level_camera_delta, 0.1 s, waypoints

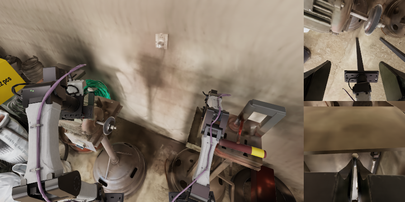R 359 894 560, 14 99 8, 91 -10 -39, 5. L -303 515 358, 0 88 47, 100 -1 1, 87. Camera 1823, -2 76 65, 100 2 0

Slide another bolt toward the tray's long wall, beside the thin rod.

R507496497500500499511 L500500500
